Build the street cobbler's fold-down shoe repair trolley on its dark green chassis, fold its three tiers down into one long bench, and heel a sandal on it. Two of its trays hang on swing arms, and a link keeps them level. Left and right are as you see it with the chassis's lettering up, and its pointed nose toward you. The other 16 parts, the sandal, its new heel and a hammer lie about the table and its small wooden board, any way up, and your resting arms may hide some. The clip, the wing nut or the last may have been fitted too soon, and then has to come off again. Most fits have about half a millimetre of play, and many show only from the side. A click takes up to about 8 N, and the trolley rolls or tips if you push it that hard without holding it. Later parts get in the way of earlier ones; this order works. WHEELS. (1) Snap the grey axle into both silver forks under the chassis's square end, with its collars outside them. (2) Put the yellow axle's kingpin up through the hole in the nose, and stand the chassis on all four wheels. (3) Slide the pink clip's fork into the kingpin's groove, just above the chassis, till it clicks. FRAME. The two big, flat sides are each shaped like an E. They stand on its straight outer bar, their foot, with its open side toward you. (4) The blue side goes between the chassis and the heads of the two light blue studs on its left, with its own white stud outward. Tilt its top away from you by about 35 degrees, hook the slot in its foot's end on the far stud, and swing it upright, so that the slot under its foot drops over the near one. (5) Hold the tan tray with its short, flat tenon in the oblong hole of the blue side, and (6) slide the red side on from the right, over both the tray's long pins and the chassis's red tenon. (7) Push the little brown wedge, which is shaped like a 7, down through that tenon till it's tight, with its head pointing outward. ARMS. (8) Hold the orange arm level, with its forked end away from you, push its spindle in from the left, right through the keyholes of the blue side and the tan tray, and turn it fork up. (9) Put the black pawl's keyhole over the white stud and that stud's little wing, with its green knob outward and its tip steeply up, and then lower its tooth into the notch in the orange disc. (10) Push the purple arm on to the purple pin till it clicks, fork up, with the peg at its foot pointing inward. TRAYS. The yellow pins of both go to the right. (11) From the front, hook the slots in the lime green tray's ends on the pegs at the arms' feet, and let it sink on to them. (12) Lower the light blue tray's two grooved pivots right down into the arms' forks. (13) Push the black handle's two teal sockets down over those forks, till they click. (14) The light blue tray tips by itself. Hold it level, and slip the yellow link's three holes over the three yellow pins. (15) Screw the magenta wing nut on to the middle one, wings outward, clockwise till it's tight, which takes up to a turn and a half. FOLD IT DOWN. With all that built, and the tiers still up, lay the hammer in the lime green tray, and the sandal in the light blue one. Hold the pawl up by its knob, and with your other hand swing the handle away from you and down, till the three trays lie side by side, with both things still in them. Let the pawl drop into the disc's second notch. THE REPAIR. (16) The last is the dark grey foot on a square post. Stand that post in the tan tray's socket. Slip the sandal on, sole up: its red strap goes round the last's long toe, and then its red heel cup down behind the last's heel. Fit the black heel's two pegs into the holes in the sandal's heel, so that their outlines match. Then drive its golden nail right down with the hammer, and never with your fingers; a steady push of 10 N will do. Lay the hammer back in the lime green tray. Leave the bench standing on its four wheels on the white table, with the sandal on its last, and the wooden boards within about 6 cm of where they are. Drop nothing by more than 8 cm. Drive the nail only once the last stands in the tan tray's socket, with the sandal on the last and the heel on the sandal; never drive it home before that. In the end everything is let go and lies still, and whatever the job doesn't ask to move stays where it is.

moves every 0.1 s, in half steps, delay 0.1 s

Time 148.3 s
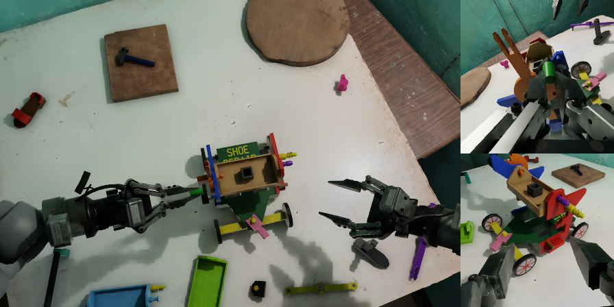C571 R540693293418546535535490593059e668627212 L484685294593525528517541410011e389614203

hold
L504498502
L508498503
L510498503
L510498503
L510498503498500500490
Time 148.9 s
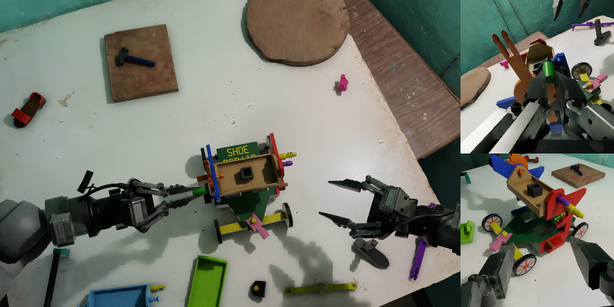C571 R540693293418546535535490593059e668627212 L486685294593525528517541410011e389614203

L510498503
L510498503
L510500503
L506500502
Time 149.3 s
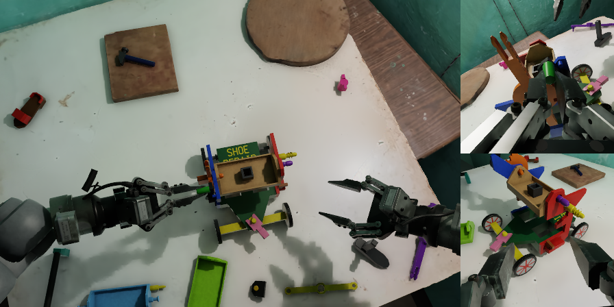C571 R540693293418546535535490593059e668627212 L487685295593525528517540410011e389615204

hold
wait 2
L500500502486500499490
L498502504472502496490
L498502506466502494490
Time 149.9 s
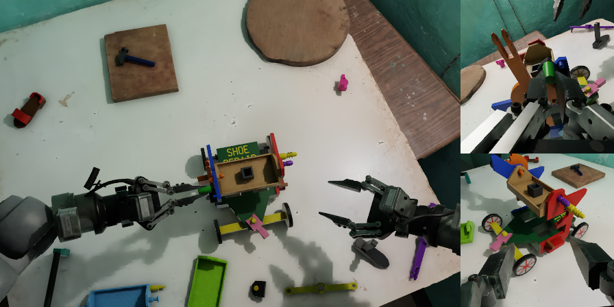C571 R540693293418546535535490593059e668627212 L488685295593526526517533407011e389616205

L497504508466500494490
L497504508464500494490
L498504506464500494490
L496504506466500494490
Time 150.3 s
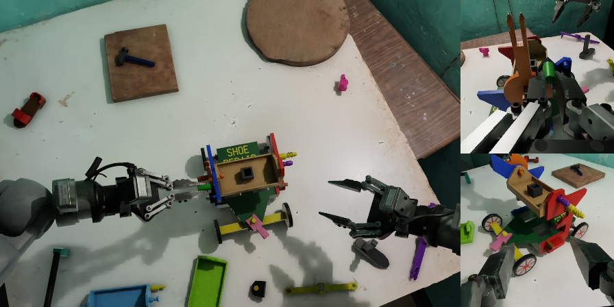C571 R540693293418546535535490593059e668627212 L488686296594528519518506402011e390619209

L498504506468500492490
L498502504476500494490
L498502504484500497490
L498502504488500497490
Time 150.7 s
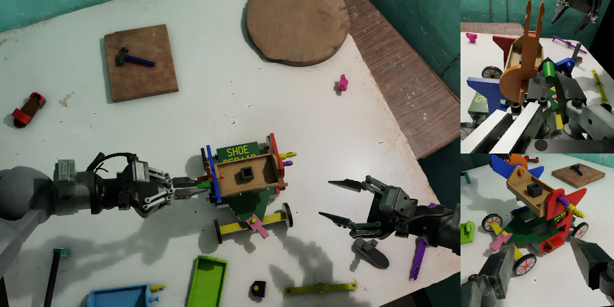C571 R540693293418546535535490593059e668627212 L487687296595527514518487402011e390621213

L498502504486500497490
L498500502492500497490
hold
hold
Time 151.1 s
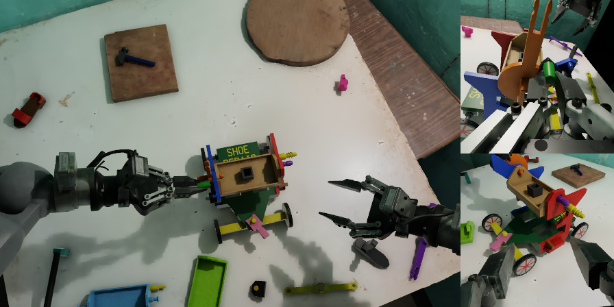C571 R540693293418546535535490593059e668627212 L487687297596526511517479404011e390623214

hold
L498498500500500500514
L500498500500500500510
L500500500500500500508
hold
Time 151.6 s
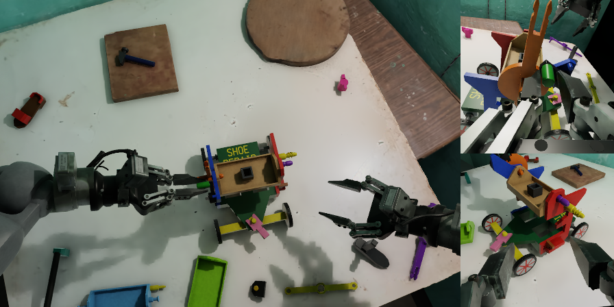C571 R540693293418546535535490593059e668627212 L487687297596526511517479404019e390623214

hold
hold
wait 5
R519506493507492488488 L486496499
R539512487515484479488 L472492496
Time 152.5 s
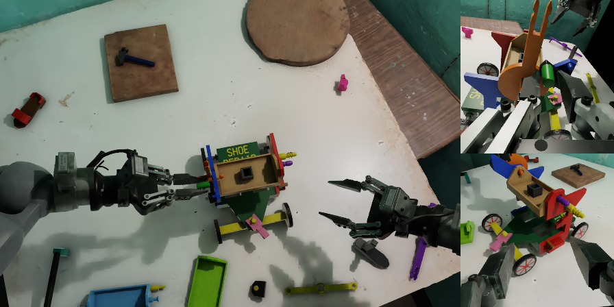C571 R540693293418546535535490593059e668627212 L487687297596526511517479404020e390623214

R549510487520482475491 L448488498
R547508485518482475500 L434486497
R527502492511488485500 L454492501
R527502492511488485500 L479514511514494503520
